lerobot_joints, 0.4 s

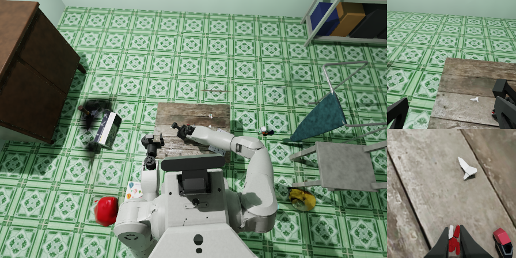R joints -44 -22 90 73 -55 -31 -4, 540 92 17, 30 45 -84, 83 -56 0, 12. L joints -30 4 2 -125 4 26 1, 454 238 258, 94 -3 -35, -3 -100 0, 89. Camera 60 -3 1391, 34 -1 -94, -8 -100 -1
{"right_j1.pos": -44.5, "right_j2.pos": -22.3, "right_j3.pos": 89.5, "right_j4.pos": 73.4, "right_j5.pos": -54.5, "right_j6.pos": -31.0, "right_j7.pos": -3.7, "right_grip.pos": 14, "left_j1.pos": -29.8, "left_j2.pos": 3.8, "left_j3.pos": 2.3, "left_j4.pos": -125.2, "left_j5.pos": 4.2, "left_j6.pos": 25.7, "left_j7.pos": 1.1, "left_grip.pos": 99}

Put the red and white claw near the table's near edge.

{"right_j1.pos": -44.5, "right_j2.pos": -22.4, "right_j3.pos": 89.5, "right_j4.pos": 73.6, "right_j5.pos": -54.5, "right_j6.pos": -30.8, "right_j7.pos": -3.7, "right_grip.pos": 0, "left_j1.pos": -29.8, "left_j2.pos": 3.8, "left_j3.pos": 2.3, "left_j4.pos": -125.2, "left_j5.pos": 4.2, "left_j6.pos": 25.7, "left_j7.pos": 1.1, "left_grip.pos": 99}
